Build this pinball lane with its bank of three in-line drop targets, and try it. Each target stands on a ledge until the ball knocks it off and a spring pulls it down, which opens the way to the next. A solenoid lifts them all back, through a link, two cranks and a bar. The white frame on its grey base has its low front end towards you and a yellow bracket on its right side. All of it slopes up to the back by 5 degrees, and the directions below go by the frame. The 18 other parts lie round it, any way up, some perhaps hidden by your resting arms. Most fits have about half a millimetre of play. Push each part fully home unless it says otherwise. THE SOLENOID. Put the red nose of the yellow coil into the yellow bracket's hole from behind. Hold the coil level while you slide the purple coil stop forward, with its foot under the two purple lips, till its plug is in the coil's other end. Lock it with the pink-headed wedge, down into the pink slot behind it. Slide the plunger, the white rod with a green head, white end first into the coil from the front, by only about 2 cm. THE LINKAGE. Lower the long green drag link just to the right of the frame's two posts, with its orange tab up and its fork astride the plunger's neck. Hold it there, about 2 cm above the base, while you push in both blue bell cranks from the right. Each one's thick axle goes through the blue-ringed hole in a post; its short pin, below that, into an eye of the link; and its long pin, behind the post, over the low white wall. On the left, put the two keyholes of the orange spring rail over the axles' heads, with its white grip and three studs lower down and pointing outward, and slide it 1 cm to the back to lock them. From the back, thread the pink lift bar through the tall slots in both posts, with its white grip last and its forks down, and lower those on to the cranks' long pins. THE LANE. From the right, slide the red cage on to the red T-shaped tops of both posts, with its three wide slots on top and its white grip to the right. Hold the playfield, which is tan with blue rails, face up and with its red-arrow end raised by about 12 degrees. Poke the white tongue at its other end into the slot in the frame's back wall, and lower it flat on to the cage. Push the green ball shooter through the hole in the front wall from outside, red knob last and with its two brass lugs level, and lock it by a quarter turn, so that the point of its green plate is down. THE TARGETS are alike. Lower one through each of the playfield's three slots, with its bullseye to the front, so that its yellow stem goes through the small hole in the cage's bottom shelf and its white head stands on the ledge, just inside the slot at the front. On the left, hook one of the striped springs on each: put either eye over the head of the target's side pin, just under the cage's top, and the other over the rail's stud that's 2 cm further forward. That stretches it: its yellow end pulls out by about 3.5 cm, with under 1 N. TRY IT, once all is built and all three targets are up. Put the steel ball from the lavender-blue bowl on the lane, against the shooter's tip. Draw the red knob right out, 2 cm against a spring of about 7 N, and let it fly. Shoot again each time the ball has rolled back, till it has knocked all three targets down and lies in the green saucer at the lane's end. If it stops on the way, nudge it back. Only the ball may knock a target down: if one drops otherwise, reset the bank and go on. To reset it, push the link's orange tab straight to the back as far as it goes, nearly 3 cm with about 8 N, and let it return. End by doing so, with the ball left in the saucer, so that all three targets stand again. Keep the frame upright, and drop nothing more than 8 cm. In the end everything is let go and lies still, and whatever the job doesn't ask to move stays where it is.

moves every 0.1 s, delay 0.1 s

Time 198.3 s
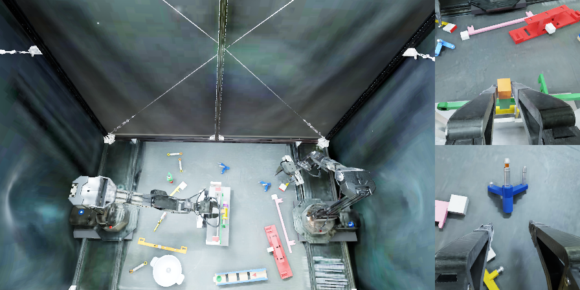C564 R582804352434571475461496592038 L515775309590544499494509401013

L498510501
L498509502500500498490
L498510501
L498509501
L498509500
